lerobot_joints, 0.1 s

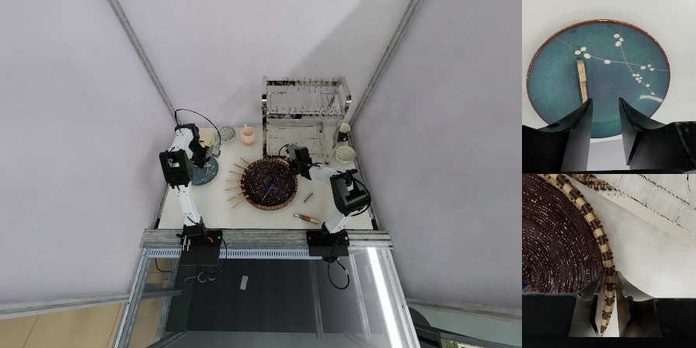R joints 21 97 50 0 -1 -5, 376 -160 55, 63 27 -73, 44 -90 4, 14. L joints 7 127 109 -81 14 97, 393 351 80, -12 -27 -96, -99 -1 13, 32. Camera -190 -4 979, 50 2 -87, 1 -100 -2
{"right_j1.pos": 21.0, "right_j2.pos": 97.1, "right_j3.pos": 50.3, "right_j4.pos": -0.3, "right_j5.pos": -1.5, "right_j6.pos": -5.2, "right_grip.pos": 16, "left_j1.pos": 7.2, "left_j2.pos": 127.1, "left_j3.pos": 109.0, "left_j4.pos": -81.2, "left_j5.pos": 14.2, "left_j6.pos": 96.6, "left_grip.pos": 36}

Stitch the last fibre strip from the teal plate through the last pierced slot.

{"right_j1.pos": 20.8, "right_j2.pos": 97.7, "right_j3.pos": 49.7, "right_j4.pos": -1.9, "right_j5.pos": -0.9, "right_j6.pos": -5.3, "right_grip.pos": 0, "left_j1.pos": 7.6, "left_j2.pos": 128.7, "left_j3.pos": 113.7, "left_j4.pos": -78.5, "left_j5.pos": 15.3, "left_j6.pos": 98.4, "left_grip.pos": 36}
